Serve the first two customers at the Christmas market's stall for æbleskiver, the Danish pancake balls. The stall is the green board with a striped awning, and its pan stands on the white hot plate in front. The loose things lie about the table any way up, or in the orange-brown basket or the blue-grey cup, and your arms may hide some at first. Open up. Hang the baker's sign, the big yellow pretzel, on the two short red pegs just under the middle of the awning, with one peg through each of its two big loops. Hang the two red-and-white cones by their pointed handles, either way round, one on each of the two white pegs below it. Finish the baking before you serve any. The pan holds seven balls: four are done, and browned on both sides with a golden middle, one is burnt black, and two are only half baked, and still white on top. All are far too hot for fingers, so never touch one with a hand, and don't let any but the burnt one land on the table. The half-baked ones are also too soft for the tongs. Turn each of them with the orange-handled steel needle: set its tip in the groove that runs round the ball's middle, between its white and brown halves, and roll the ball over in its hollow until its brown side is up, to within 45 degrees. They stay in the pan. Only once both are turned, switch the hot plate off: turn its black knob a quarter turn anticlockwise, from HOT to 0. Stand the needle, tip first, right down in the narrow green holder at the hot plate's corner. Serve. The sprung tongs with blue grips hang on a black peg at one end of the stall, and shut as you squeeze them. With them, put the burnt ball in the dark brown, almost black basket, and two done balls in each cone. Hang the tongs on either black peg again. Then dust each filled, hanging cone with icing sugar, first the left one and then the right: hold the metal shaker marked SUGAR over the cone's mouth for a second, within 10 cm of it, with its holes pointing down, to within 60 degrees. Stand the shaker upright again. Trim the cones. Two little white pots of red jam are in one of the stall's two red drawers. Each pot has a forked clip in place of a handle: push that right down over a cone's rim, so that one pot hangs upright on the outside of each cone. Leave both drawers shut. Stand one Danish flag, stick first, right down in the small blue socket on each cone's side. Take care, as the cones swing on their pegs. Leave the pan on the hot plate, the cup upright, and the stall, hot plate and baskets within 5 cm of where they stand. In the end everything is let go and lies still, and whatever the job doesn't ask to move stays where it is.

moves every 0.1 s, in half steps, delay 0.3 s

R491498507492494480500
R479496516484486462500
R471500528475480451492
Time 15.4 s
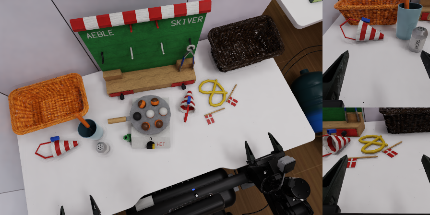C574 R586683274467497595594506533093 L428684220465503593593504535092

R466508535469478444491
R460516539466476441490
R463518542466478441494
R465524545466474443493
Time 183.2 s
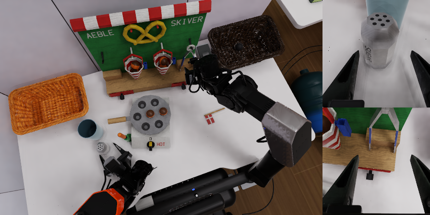C574 R529672339476563574596501529064 L444706265434526570573500569065

L487510506
L488510509
L488508509
L492506504
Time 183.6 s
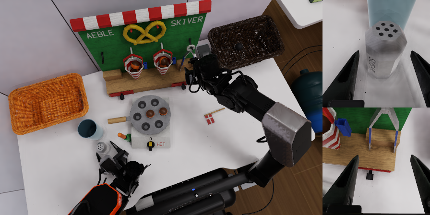C574 R529673339476563574596501529064 L441706266435525572574498568065

L496506501
L498504499497500501460
L498504499497500501460
L500502500498500499460
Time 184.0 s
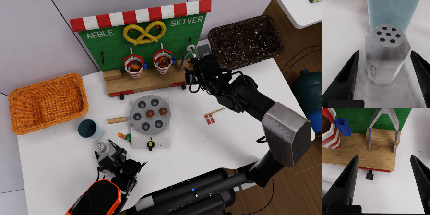C574 R529673339476563574596501529064 L439707268435525571573498568065

L500502500500500500461
L498502499497500501461
L500502500500500500461
hold
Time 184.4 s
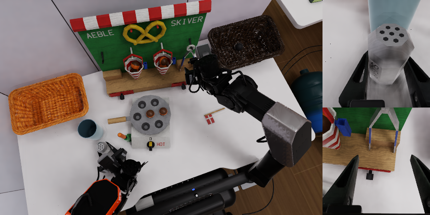C574 R529673339476563574596501529064 L439707268435525571573499568040

hold
hold
hold
R513528481504502499493 L500482500
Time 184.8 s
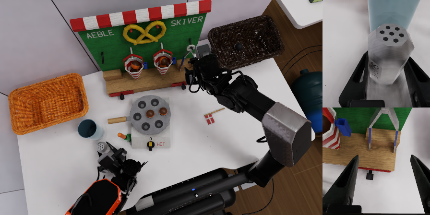C574 R529673339476563574596501529064 L439707268435525571573499568040

R524554462511506500493 L500462500
R538576443511508500486 L504428501503500497490
R542574437514508503489 L507396509510500491490
R545576435516510504480 L525368520522504476490
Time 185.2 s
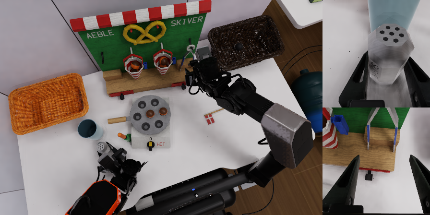C574 R530674339477562575596501528062 L439707268434526571573500568040

R545580435515508505484 L538354529531508462490
R536568449509506503492 L538352524536510449490
R529554462506506500500 L532356518537512439490
R511524481 L521380512532512435490
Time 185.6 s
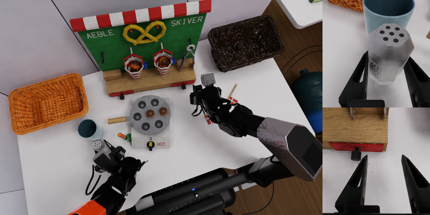C574 R538693327483554583598499521038 L442691269438530572574495567040

R503512491 L514402509528512434490
L510428514523510436490
L512442519521512435490
L517456530519514437490
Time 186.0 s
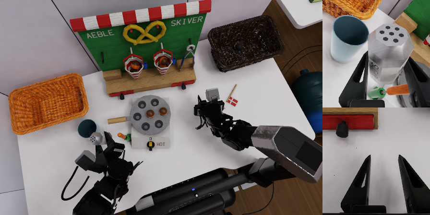C574 R543701320485550585598499518034 L449670273459537584568452555040

L519462537519514437490
L522464546519514437490
L521468552516516440490
L523474559513520441490
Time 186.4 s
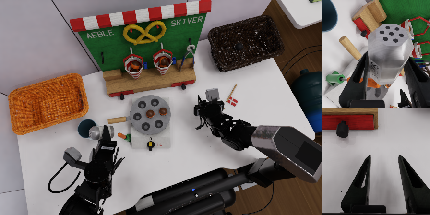C574 R543701320485550586598499518034 L454661278487539591543419541040

L524476564511524440490
L522478570508526443490
L520480573507528445490
L523486578503532446490
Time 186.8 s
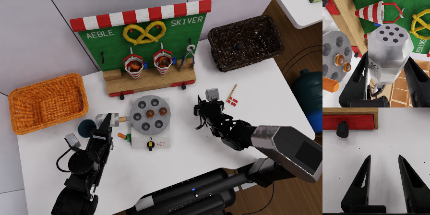C574 R543701320485550586598500518034 L461655288518529594506404528040

L526494582498534448490
L529502585492538452490
L534510587489542454490
L544522590483542458490
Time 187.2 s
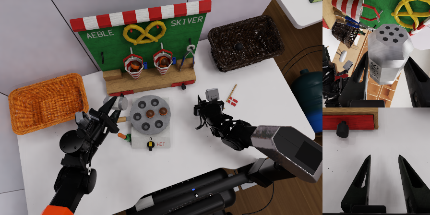C574 R543701320485550586598500518034 L468650300549512586472408528040

L554534590478546460490
L554536573479538471490
L548536556483528481490
L530522528491516490490
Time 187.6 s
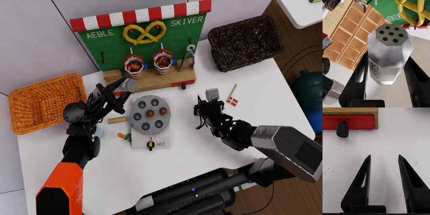C574 R543701320485550586598500518034 L476649315575498566455425548040

L513506511
L502494501
L501486498
L501486498
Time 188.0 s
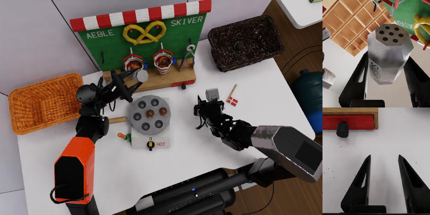C574 R543701320485550586598500518034 L483656324584495554456437564040

L501488498
L501488498
L501488498
L501488498
L501490498
L501488498
L501490498
L501492498
L501492498
L501492498
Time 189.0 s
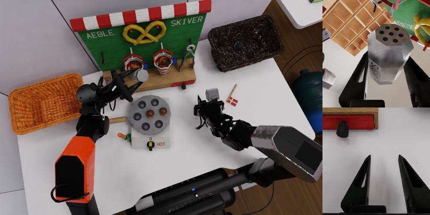C574 R543701320485550586598500518034 L483655324584494553456437563040

L501492498
L501492498
L501492498
L501494498
L501496498
L501496498
L501496498
L501496498
L501496498
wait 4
L497502514
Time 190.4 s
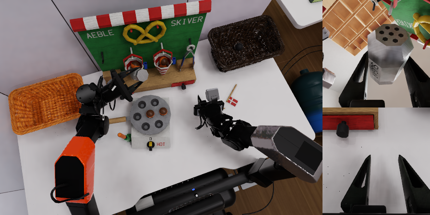C574 R543701320485550586598500518034 L483654324584494553456436563040

L495504526503498499490
L492510533
L494514523
L492516523
L492512521
L492508523
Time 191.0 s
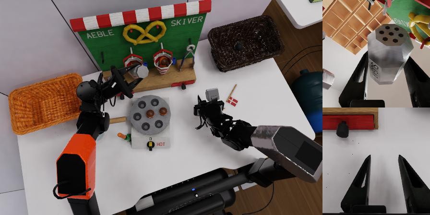C574 R543701320485550586598500518034 L483653327585492553456434561040

L491510520
L491512520499498497490
L492512521
L494512517
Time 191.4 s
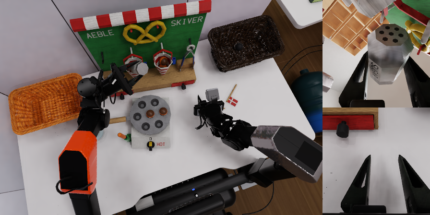C574 R543701320485550586598500518034 L483654330584492553455435561040

L494510511
L494508506
L494506504
L494504504
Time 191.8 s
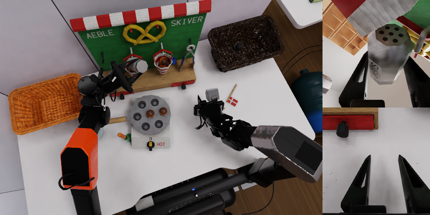C574 R543701320485550586598500518034 L482655332584491553455435561040

L494504504
L494504504
L494504504
L494504504
L495504502
L497504501
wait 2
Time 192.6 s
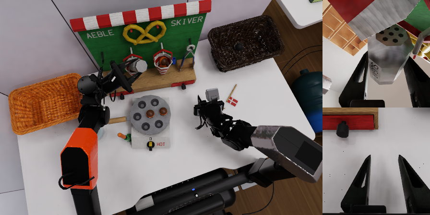C574 R543701320485550586598500518034 L482655333584491554454435561040

L506496472
L512490445
L525464460493486502490
L541436487490472503490
L562428495499474504490
L574438495509478505490
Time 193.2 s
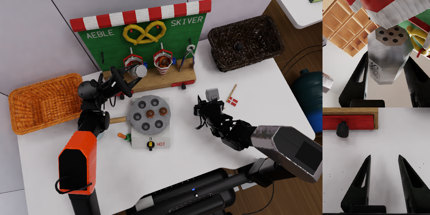C574 R543701320485550586598500518034 L482657329582494557452438562040

L570456500509480503490
L575472498515482501490
L578476496521480501490
L568488495515486499490
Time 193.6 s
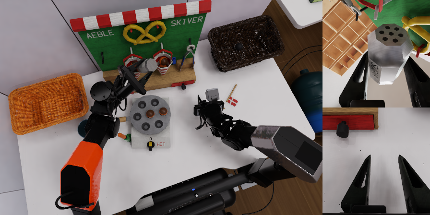C574 R543701320485550586598500518034 L492648330569497573442437552040

L563500495515484495490
L558502500522474493490
L554518498521472489490
L550538497516474487490
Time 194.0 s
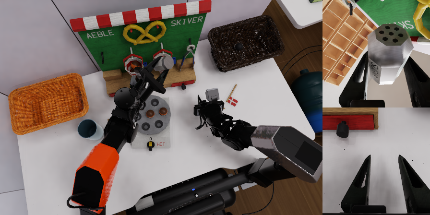C574 R543701320485550586598500518034 L504643330557488581435432535040

L526558510512472485490
L510566519507472486490
L507556515503482492490
L507540522501492496490
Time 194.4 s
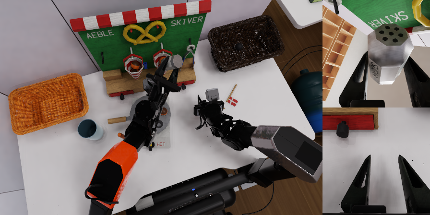C574 R543701320485550586598500518034 L510643330536470588424436509040

L500514523503496497490
L496510524503496497490
L496510518
L496510516
